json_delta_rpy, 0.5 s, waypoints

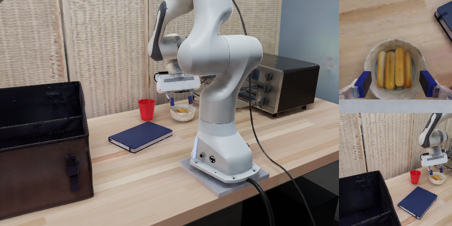R 412 -139 75, -46 10 -88, 20 98 1, 76. Camera -722 610 549, 80 -48 -36, -52 -86 0

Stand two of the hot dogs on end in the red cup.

{"arm": {"position": {"x": -1.7, "y": 1.2, "z": 1.2}, "rotation": {"roll": 0.0, "pitch": 1.7, "yaw": 0.0}, "grip": 0.96}}
